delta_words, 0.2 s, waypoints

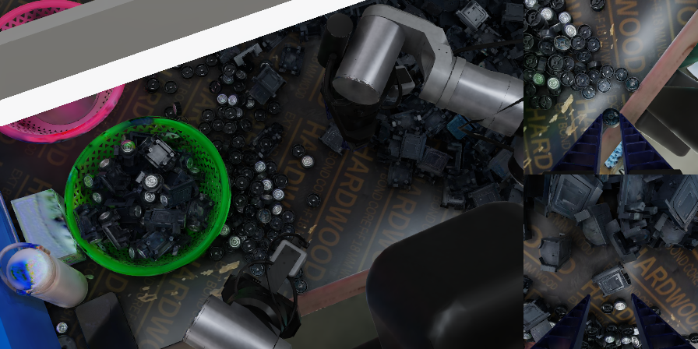R 130 1149 408, 0 100 1, 40 1 -92, 54. L 13 1148 134, 16 92 36, 85 5 -53, 23. Camera 1211, 0 96 28, 100 0 0

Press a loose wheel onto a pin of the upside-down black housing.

R right 1 near 1 cw 27 open 1 L left 29 down 2 near 12 tipnear 11 cw 3 tipleft 9 close 19
